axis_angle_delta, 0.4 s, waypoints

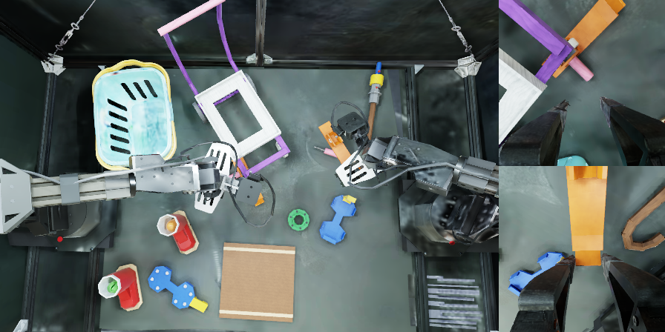R 110 -245 91, 1 2 -100, 50 -86 -1, 25. L 89 82 104, 11 -21 -97, -95 27 -17, 30. Camera 3 7 866, 15 2 -99, 1 -100 -1

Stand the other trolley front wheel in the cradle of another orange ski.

right position: -0.2 -0.4 -0.2; rotation: -0.90 0.19 0.39 0.7; gripper: 0.0
left position: 0.6 -1.4 1.9; rotation: 0.03 -0.25 -0.97 18.1; gripper: 3.1
